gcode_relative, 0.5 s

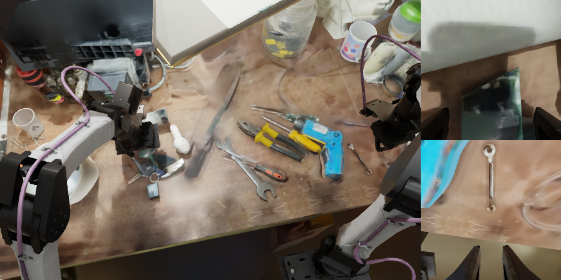R 235 -520 124, -12 -3 -99, 21 -98 1, 18. L 405 83 33, 14 -22 -97, -10 -97 20, 68. Camera -18 -19 857, 44 -9 -90, -20 -98 0

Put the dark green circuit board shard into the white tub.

T1 G91 G1 X0.0 Y0.0 Z0.0 A0.0 B0.0 C0.0 S18.7
T2 G91 G1 X-0.2 Y0.3 Z-0.1 A0.0 B0.0 C0.0 S68.8
